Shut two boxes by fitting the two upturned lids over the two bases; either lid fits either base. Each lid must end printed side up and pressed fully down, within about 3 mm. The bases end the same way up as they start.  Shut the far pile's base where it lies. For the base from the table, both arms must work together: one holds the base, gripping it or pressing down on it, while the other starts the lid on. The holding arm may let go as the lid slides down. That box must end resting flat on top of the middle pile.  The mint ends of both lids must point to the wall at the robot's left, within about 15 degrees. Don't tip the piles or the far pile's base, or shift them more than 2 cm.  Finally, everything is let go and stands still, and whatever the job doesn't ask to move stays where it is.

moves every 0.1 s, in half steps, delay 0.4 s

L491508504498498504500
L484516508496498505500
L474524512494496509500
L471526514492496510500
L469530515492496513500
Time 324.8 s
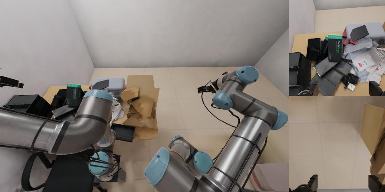C550 R598640376498588548400499498088 L339599347497587548600504498088

L468530516492494513500
L468530516492494513500
L468530516492494513500
L468530516492496513500
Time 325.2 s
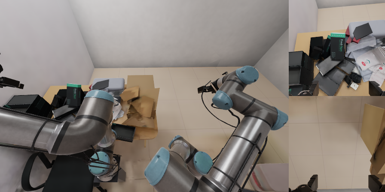C550 R598640376498588548400499498088 L336602348494588546600507499088

L467530515492496513500
L467530515492496513500
L467530515492494513500
L465530516492494513500
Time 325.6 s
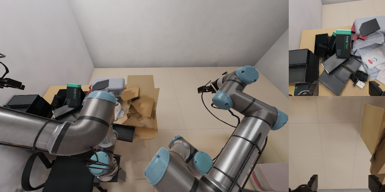C550 R598640376498588548400499498088 L333605349489589543599512501088

L466532517492494513500
L466532517492494513500
L468530516493496512500
L467530515493496512500
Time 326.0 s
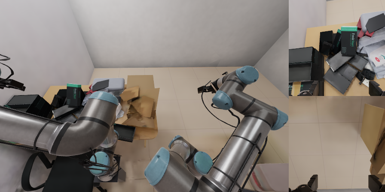C550 R598640376498588548400499498088 L328609351483590539598518502088

L467530515493496512500
L465532516490494511500
L465532516490494511500
L465534516490494511500
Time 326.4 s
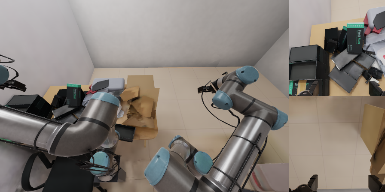C550 R598640376498588548400499498088 L324613353477591536597523504088

L465534516492494513500
L465534516492494513500
L468530516493496512500
L468530516493496512500
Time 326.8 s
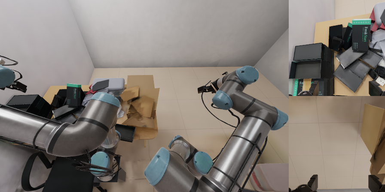C550 R598640376498588548400499498088 L321616355473590533596527505088

L466530517492496513500
L466532517492494513500
L465532516492494513500
L465532516492494513500
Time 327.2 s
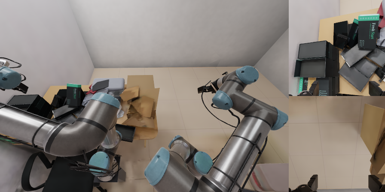C550 R598640376498588548400499498088 L316620357467590529594532506088

L465532516492494513500
L465534516490494511500
L468532516490496511500
L468532516492496510500
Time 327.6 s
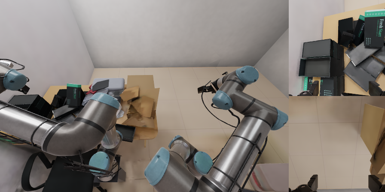C550 R598640376498588548400499498088 L312623359462589525593537507088

L468532516493496512500
L465532516492494513500
L465532516492494513500
L465532516492494513500
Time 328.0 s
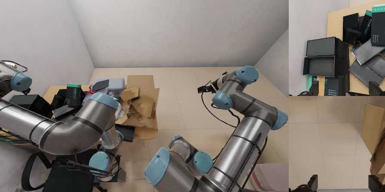C550 R598640376498588548400499498088 L308627361457588520590543507088

L465532516492494513500
L465532516492494513500
L468530516490496511500
L468532516490496511500
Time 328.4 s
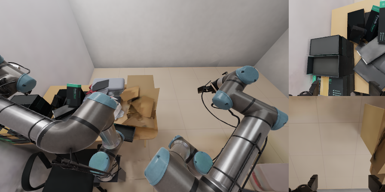C550 R598640376498588548400499498088 L304631363452586516588548508088

L468532516490496511500
L466532517492494513500
L465532516492494513500
L465532516492494513500
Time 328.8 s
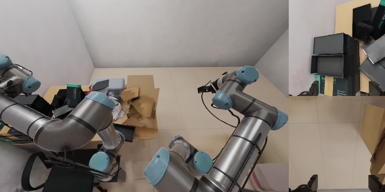C550 R598640376498588548400499498088 L299635364447584512585552508088

L465532516492494513500
L466532517493496512500
L468532516493496512500
L469530515492496510500
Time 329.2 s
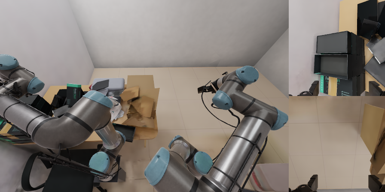C550 R598640376498588548400499498087 L295638366443582508582557507088

L471528514492496510500
L474526512494496509500
L476524511494496509500
L478520510496496508500
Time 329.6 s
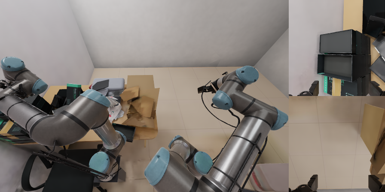C550 R598640376498588548400499498087 L291642368438579504579561507088

L481518510496496508500
L482518509496498505500
L484516508496498505500
L486514507496498505500
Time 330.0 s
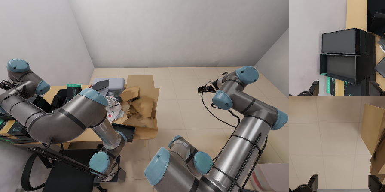C550 R598640376498588548400499498087 L288645370435576501576564507088

L487514506496498505500
L489512505
L490512507
L492510505498498504500
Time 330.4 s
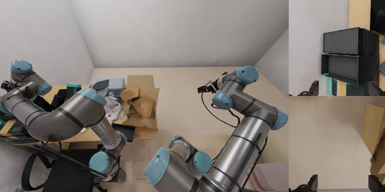C550 R598640376498588548400499498087 L286647371433575499574567506088

L492510505
L493508504
L493508504
L493508504498500501500
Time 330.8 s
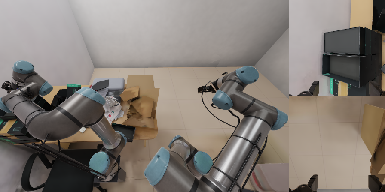C550 R598640376498588548400499498087 L284648371432573497573568506088

L493508504498500501500
L493506504497498502500
L494506502
L492504503
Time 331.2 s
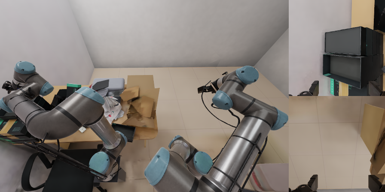C550 R598640376498588548400499498087 L283649372431573496572569506088

L492502503
L493502504499500503500
L493502504
L495502503
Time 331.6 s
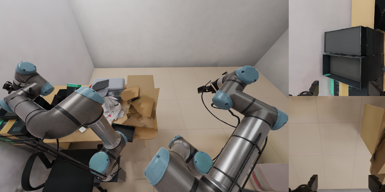C550 R598640376498588548400499498087 L283650372431572495572569505088

L495502503
L497504502
hold
hold
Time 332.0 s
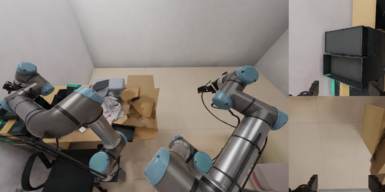C550 R598640376498588548400499498087 L282651372430572495571570506088

hold
hold
L499512498498500501478
L496524498499500503478
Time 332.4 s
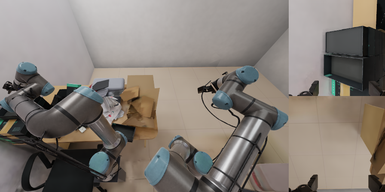C550 R598640376498588548400499498087 L282651373430571495571570505088

L495534496499500503478
L492542496
L491546494499500503490
L490546492
L490548492
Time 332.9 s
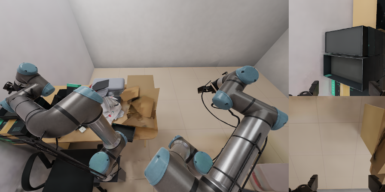C550 R598640376498588548400499498087 L281652373430571495571571505082

L493542493
L493542493
L491544494499500503500
L491546494
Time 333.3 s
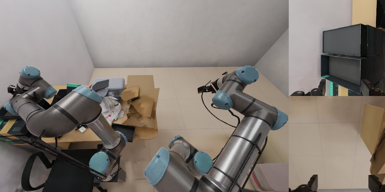C550 R598640376498588548400499498087 L280658372429570495570571505066

L491546494
L490548492
L490548492
L490548492
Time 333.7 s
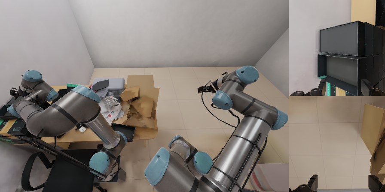C550 R598640376498588548400499498087 L280662371429570495570572505066

L491542494501500502500
L491542494
L491544494
L491546494499500503500
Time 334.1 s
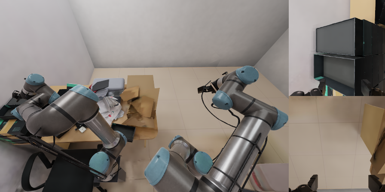C550 R598640376498588548400499498087 L278669371428569494569572505066

L491546494
L491548494
L490548492
L490546492499500503500
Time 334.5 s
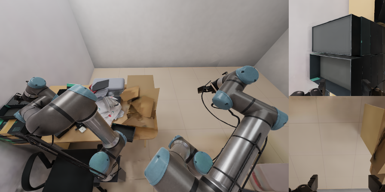C550 R598640376498588548400499498087 L277674370427569495568573505066

L493548493
L494548494
L496548493
L497546495
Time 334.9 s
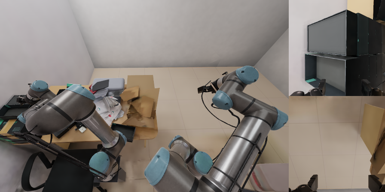C550 R598640376498588548400499498087 L276680369427568494568573504066

L497546495
L499546498
L499538498
L509526499
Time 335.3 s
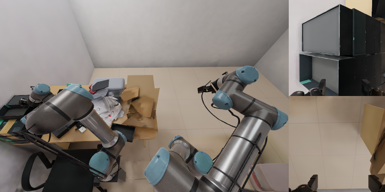C550 R598640376498588548400499498087 L276685369426567494567574504066

L517516501
L524508501
L527504501
L523500502
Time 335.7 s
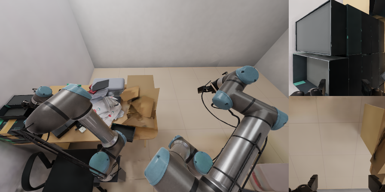C550 R598640376498588548400499498087 L276691368426567494567574504066

L523500502
L523498502
L523496502
L517490501
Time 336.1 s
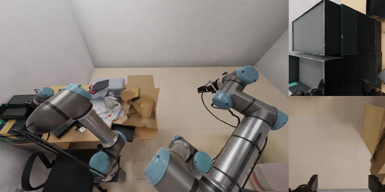C550 R598640376498588548400499498087 L278692368426567494567574504067

L510486501
L503478501500500514500
L496472501500500529500
L493472500499500542500
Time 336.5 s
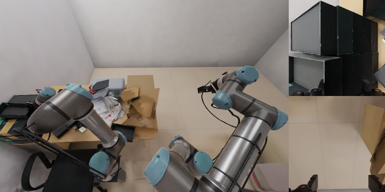C550 R598640376498588548400499498087 L280693369426567494567574504066

L492478498497500550500
L494486499497500554500
L496492498496498555500
L499496498497498543500
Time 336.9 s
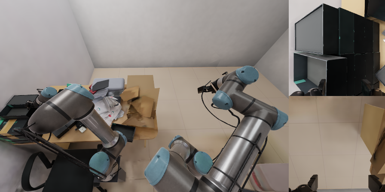C550 R598640376498588548400499498087 L281690369423564494563577504066

L499500498497498543500
L499502498498500544500
L499502498497500535500
L499502498497500540500
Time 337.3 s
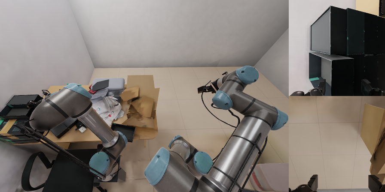C550 R598640376498588548400499498087 L280688369412548494548588503066

L497500499497500543500
L497500499497500535500
L497500499497500540500
L497500499497500543500
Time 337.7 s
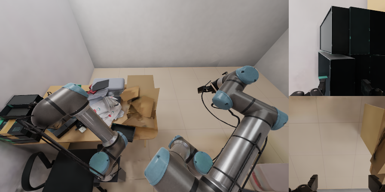C550 R598640376498588548400499498087 L280689369405529493529596502066

L498500501499500534500
L500500500498500525500
L500500500500500514500
L500498500500500507500
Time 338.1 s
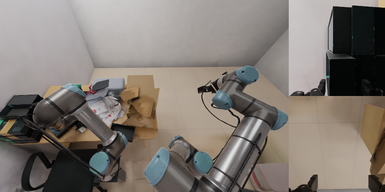C550 R598640376498588548400499498087 L279689369401515493515599501066

hold
hold
hold
hold
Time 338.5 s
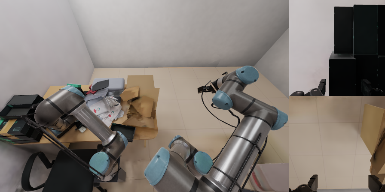C550 R598640376498588548400499498087 L279689369400502493502600500066

L497498502
L496498501
L494500502
L492500503
L491500501
L491500501
L491500501
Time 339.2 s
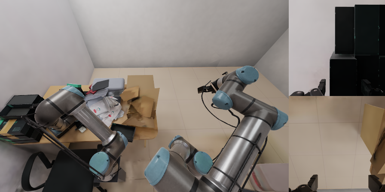C550 R598640376498588548400499498087 L279689369400500493500600500066

L491500501500502500500
L494500502
L496500501
hold
